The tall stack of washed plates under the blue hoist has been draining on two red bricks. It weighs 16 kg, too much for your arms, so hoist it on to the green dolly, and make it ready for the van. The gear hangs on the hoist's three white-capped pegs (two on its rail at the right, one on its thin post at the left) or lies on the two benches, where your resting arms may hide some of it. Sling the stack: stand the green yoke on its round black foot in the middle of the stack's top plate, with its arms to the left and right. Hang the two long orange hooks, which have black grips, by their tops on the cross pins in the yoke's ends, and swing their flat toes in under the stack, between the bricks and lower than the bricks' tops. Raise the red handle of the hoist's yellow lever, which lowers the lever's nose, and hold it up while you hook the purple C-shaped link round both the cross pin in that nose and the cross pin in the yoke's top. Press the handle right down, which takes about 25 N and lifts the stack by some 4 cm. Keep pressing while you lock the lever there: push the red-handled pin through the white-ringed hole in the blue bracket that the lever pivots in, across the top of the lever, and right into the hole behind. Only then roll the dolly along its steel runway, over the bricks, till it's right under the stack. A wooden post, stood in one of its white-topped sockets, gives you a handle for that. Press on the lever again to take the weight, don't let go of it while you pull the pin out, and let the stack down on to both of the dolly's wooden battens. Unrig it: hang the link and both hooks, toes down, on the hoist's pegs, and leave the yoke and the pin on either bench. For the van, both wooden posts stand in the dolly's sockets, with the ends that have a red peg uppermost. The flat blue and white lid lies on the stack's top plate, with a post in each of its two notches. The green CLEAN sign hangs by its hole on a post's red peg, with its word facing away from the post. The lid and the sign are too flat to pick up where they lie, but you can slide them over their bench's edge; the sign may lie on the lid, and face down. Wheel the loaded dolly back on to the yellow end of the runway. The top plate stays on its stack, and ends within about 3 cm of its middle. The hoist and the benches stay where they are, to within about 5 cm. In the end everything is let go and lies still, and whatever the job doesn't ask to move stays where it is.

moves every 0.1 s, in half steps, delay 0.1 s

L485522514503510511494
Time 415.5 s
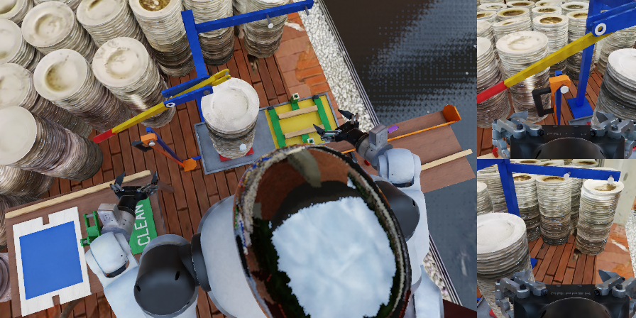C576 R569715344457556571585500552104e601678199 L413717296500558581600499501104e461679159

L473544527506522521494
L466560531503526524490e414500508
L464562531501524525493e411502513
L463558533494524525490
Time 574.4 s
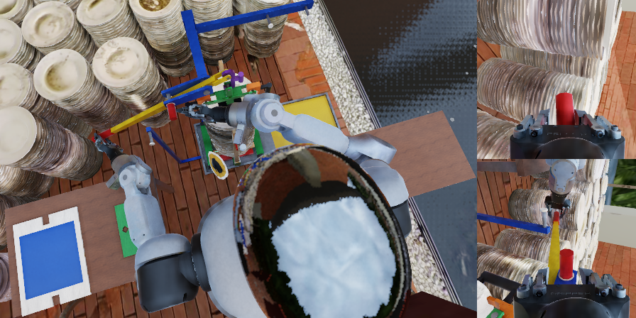C576 R446701340410539520459409491048e598697299 L354749337432535565460409508038e438708205

L539566489491506487500
L539566489491506487500
L539564489491504489500
L537562488491504489500
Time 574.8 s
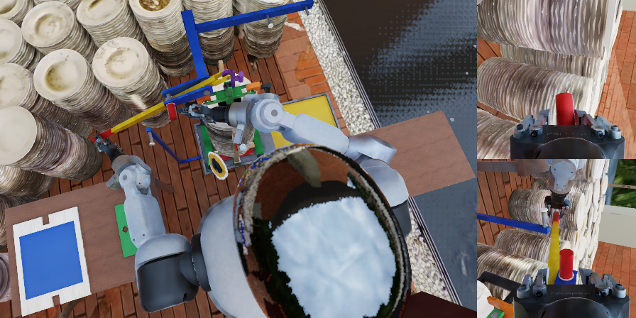C576 R446701340410539520459409491048e597697299 L354750337433535565460409508038e438708205

L537562488491504489500
L539564489489504488500
L539564489489504488500
R482502503 L539564489491504487500
R469502507502498501500 L539562489491504487500
R468506509 L539562489491504487500
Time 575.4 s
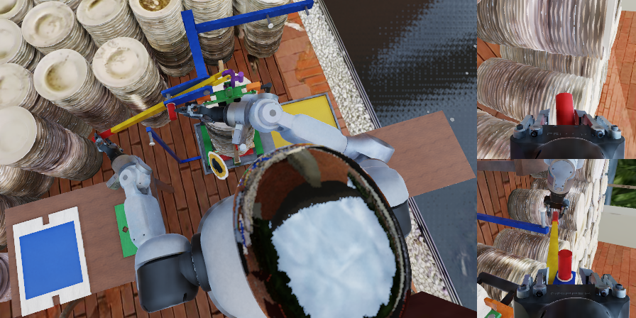C576 R443701340410538520459409490048e595697300 L354750337433535565460409508038e438708205

R485506508 L539562489491504487500
R486508504 L539562489491504487500
R486510504 L539562489491504487500
R484510504 L539562489491504487500
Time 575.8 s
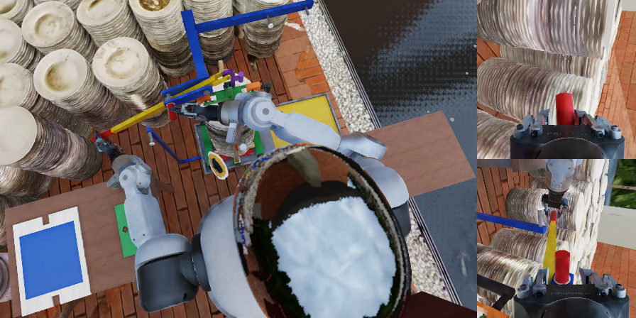C576 R439702341410538520459409489048e591698301 L354750337433535565460409508038e438708205

R488508505 L539562489491504487500
R488506505 L537562488491504487500
R490508505 L537562488491504487500
R488508505 L539562489491504489500
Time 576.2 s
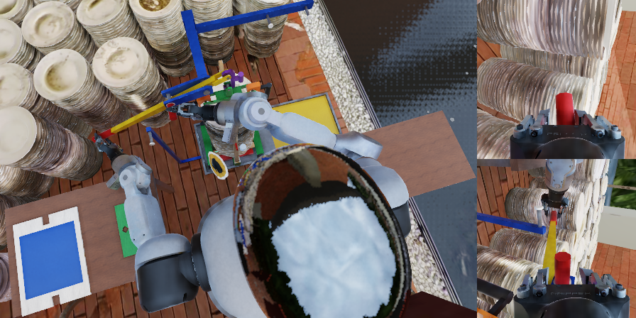C576 R437703342410538520459409489048e589699302 L354750337433535565460409508038e438708205

R491506503 L537562488491504489500
R495504503500500500460 L537562488491504487500
R499502502500500500460 L539562489491504487500
R499502502500500500462 L539562489491504487500
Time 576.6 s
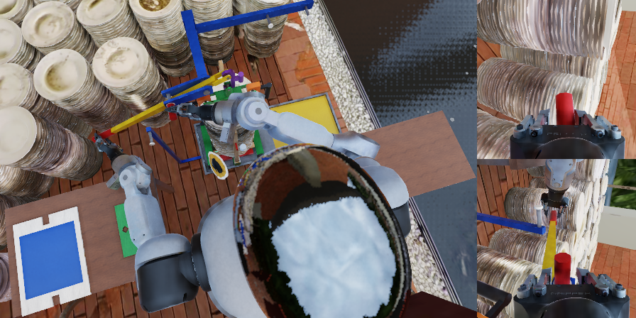C576 R436704342410539520459410489024e588699302 L354750337433535565460409508038e438708205

R500500500499500502476 L537562488491504489500
R500498500499500502476 L537562488491504489500
R500498500499500502476 L537562488491504487500
L537562488491504487500
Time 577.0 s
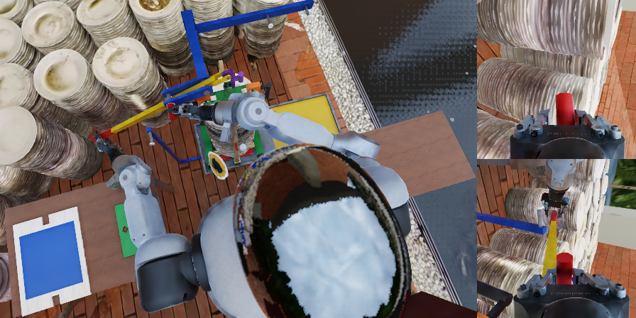C576 R436704342410538520459409489024e588699302 L354750337433535565460409508038e438708205

L539562489491504489500
L537562488491504489500
L537562488491504489500
L539562489491504487500
L539562489491504487500
L537562488491504487500
L537562488491504489500
R500504500 L537562488491504489500
R500508500 L537562488491504489500
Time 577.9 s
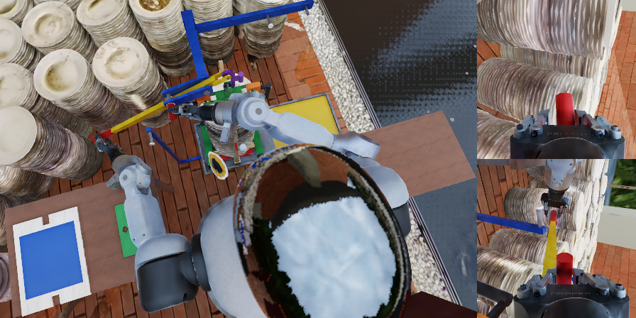C576 R436704342409538520460409490024e588699302 L354750337433535565460409508038e438708205

R499508496 L537562488491504487500
R501508490 L537562488491504487500
R503508482 L539562489491504489500
R505508476 L539562489491504489500
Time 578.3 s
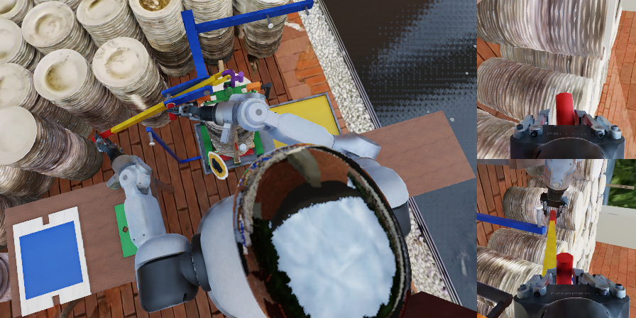C576 R436704341409537520460409490024e589700301 L354750337433535565460409508038e438708205

R506508473 L537562488491504489500
R506508475 L537562488491504487500
R506508475 L539562489491504487500
R506508475 L539562489491504487500
